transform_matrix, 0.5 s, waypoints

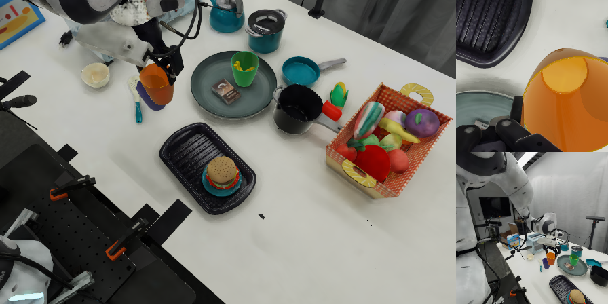R 480 63 178, 0 -2 -100, -25 97 -2, 78. Camera 233 -360 691, 35 30 -89, 64 -77 -1
matrix: -0.968 -0.252 0.003 0.480 -0.252 0.968 -0.021 0.063 0.002 -0.021 -1.000 0.178; gripper: 0.078

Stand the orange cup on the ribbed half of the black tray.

matrix: -0.966 -0.258 0.002 0.444 -0.258 0.966 0.006 -0.056 -0.004 0.006 -1.000 0.130; gripper: 0.038
